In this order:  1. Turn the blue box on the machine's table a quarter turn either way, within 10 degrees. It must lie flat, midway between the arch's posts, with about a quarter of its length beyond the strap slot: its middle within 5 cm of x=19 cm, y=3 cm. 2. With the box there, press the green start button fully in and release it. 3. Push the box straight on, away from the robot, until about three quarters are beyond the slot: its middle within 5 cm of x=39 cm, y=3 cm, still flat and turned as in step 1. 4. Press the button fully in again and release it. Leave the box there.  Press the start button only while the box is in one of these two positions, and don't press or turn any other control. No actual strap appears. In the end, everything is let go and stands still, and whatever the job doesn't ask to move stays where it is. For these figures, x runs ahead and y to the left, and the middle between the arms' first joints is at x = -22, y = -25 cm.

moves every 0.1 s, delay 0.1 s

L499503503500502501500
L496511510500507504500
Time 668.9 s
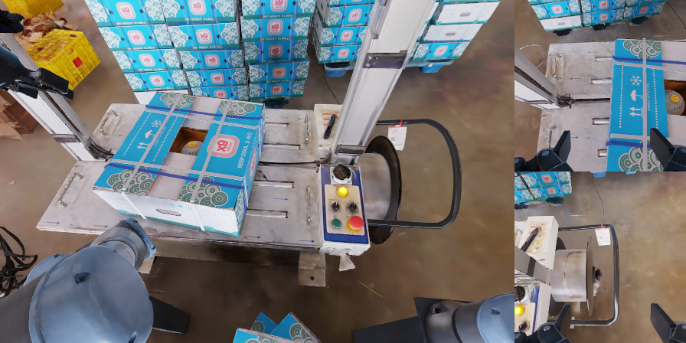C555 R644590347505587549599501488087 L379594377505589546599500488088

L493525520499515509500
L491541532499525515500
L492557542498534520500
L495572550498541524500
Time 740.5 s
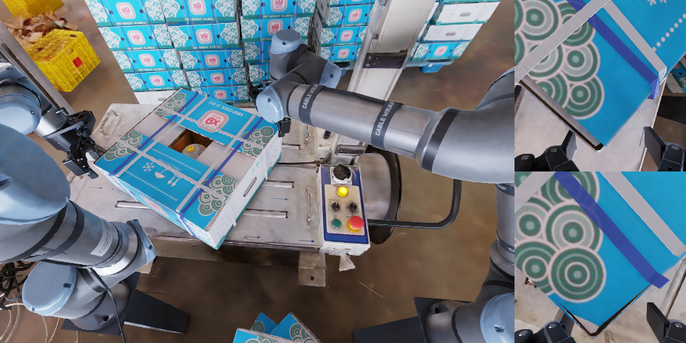C555 R514662409496600502474497596081 L372658368520597488523484404078

R498499508 L503501490
R498498508500498500500 L502501489500498501500
R498498509 L503501488
R498497509 L503501487
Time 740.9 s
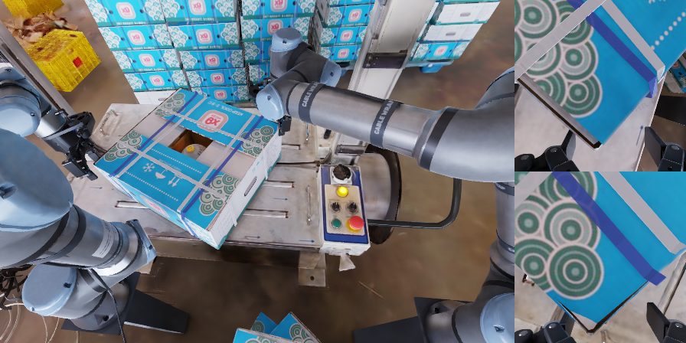C555 R514661410496600502473497596081 L372658366519597489524484404078

R498497510500498500500 L503501487500498500500
R498497510 L503501487500498500500
R498497510500497501500 L503501487500497501500
R497497510 L503501487
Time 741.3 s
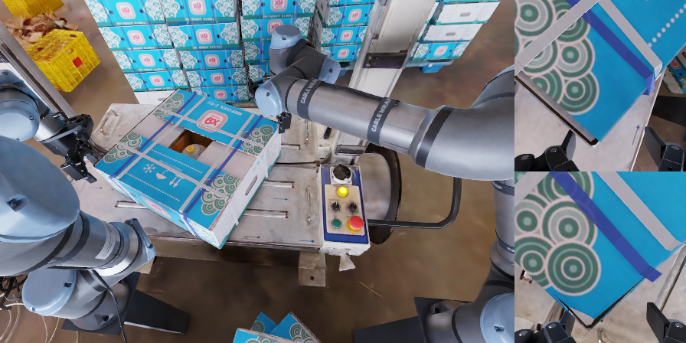C555 R514661412496600502471497596081 L372658364519598490526485405078

R497497510 L503501487
R497497510501498500500 L503501487500498501500
R497497510501498500500 L503502487500498501500
R497497510501497500500 L503502487
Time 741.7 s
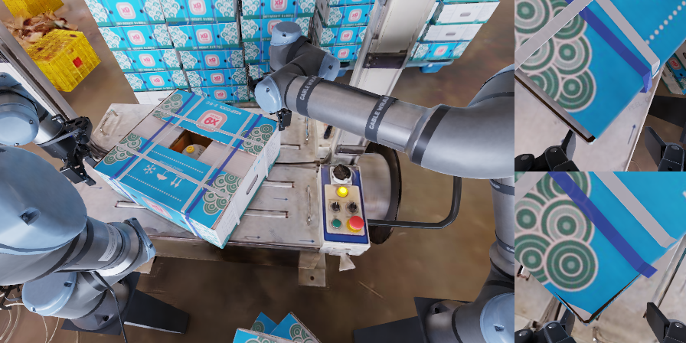C555 R514660414496600502469497595081 L372657361518598491528486405078

R497497510 L504502487500497500500
R497497510 L504501486
R497497510500498500500 L504501486500497500500
R497497510500498500500 L504501486
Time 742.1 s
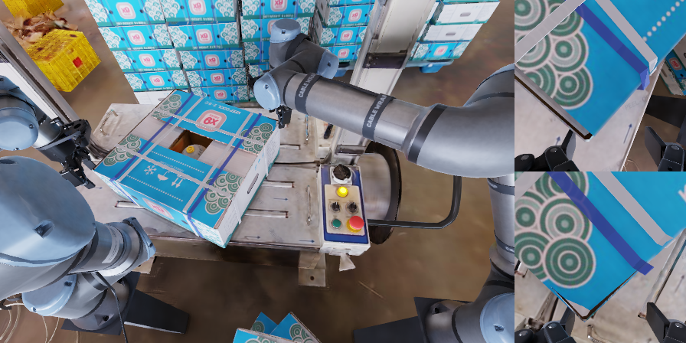C555 R514659416496600502467496594081 L372657359517598492530487406078

R497497510 L504501487500498501500
R497498508 L504502489
R497498508500498501500 L504502490
R497498507 L503502490499498500500
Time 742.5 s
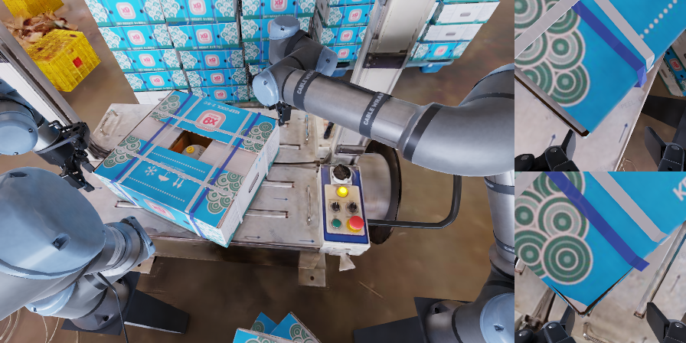C555 R513658418496600502466497594081 L372657356516598493532488406078

R497499507 L503502491
R497498507500498500500 L503502491499498500500
R497499506 L504502491
R497499506 L504502491
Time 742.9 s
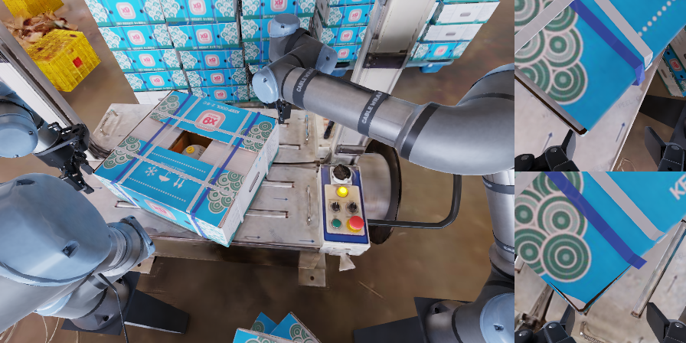C555 R513657420496600502465497593081 L372657355516598493533488406078

R497499505 L504502492500499500500
R497499505500499500500 L503502493
R497499505 L503502493
R497499505 L503502493500499500500
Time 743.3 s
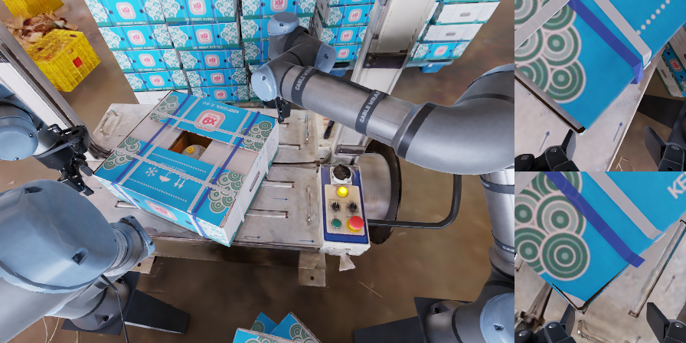C555 R513657421496600502464497593081 L372657353515599493534488407078

R497499504500499501500 L503502493
R497499504 L503502494
R497500503 L503502495
R500498502 L501500497
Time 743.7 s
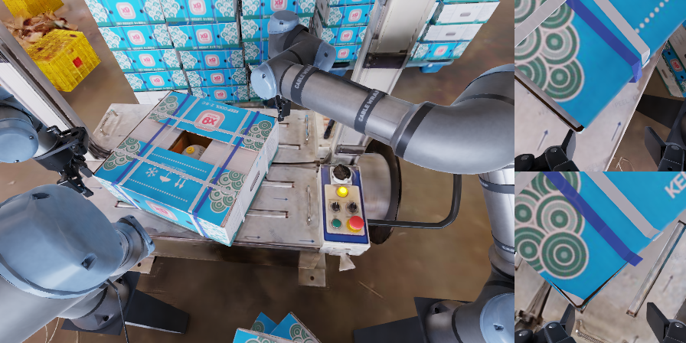C555 R513657422496600502463497593081 L372657352515599494535489407078

R503498500 L498498498
R503498500 L498498499
R503498499 L498498499
R502498499 L499498500
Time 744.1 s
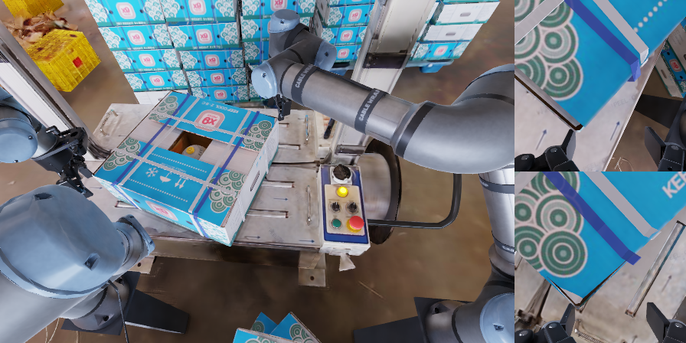C555 R513656422495600502463497593081 L372657351515599493535488407078

hold
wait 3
R499505495 L501502505
R499509491 L502504511
R498513488 L503506516
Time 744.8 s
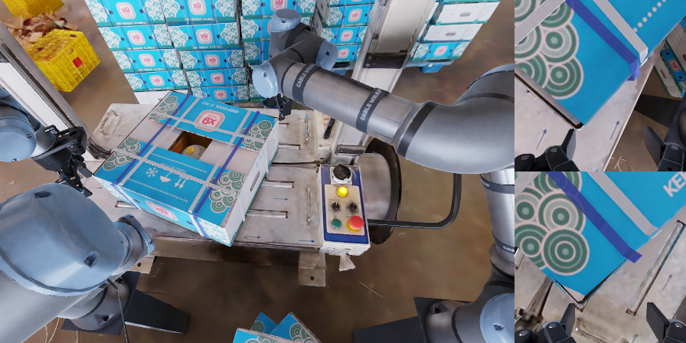C555 R514656422495600502463497593081 L372656352516599493535488407078

R497515486 L504507519
R496516485 L505507520
R495517485 L506508521
R495518485 L507508521
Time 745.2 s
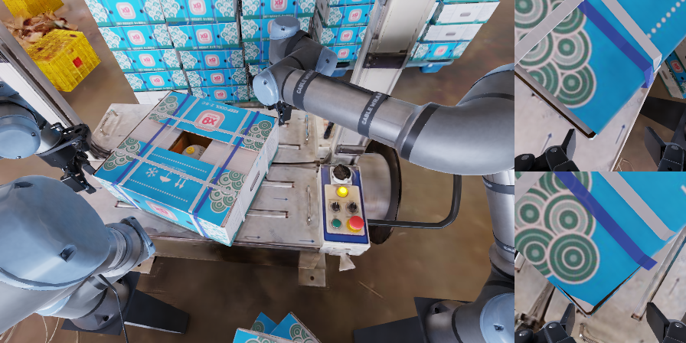C555 R513659419495600502463497593081 L373658356516599493535488407078

R495514488 L506506517
R496509493 L506504511
R496505497 L505501505
R495501500 L505500501
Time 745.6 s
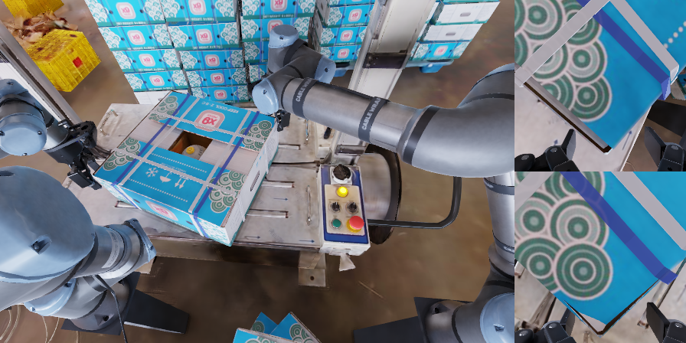C555 R512663416495600502463497593080 L375659360516599493535488407078

R495500502 L504499499
R496499503501499500500 L504498497500499501500
R497500504 L503499495
R497501504 L503499494
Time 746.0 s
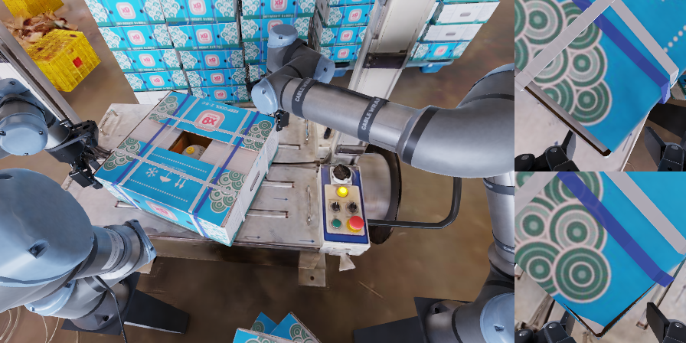C555 R511662416495600502463496593080 L375659360515599493535488407078

R498501505500498499500 L502500493500499501500
R498501505 L502500493
R498501505 L502501493500498500500
R498501505 L503501492
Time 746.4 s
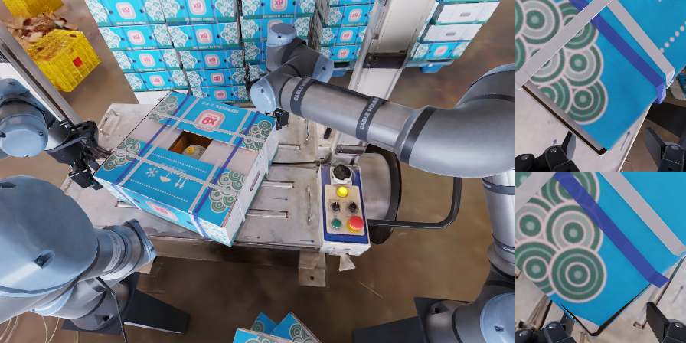C555 R511662417495600502461496592081 L376659359514599494536489407078

R498500507500499500500 L503501491500498500500
R498499507 L503501490
R497499508500498501500 L504501490500498501500
R497498508 L504501489
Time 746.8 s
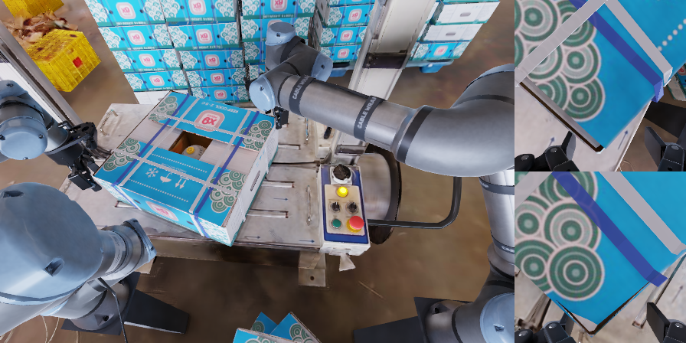C555 R511662418496600502461497592081 L376658357514599494538489408078

R497498509500498501500 L504502488
R496497509501498500500 L504502488500498501500
R496497510501497500500 L504502487
R496497510 L504501487500497501500
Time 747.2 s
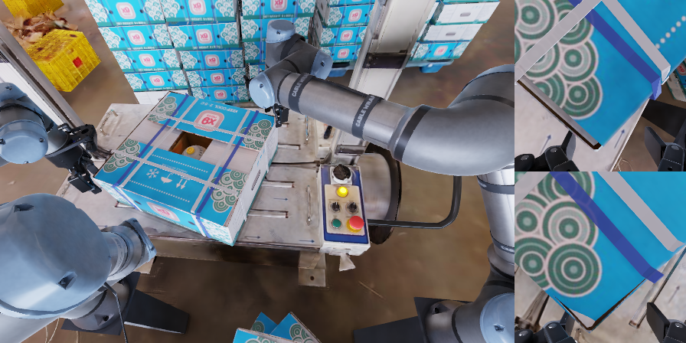C555 R511661419495600501459497591081 L376658355513599495539490408078

R496497510 L504501487
R496497510500498500500 L504501486
R496497510500498500500 L504501486500498501500
R496497510500497501500 L505502486
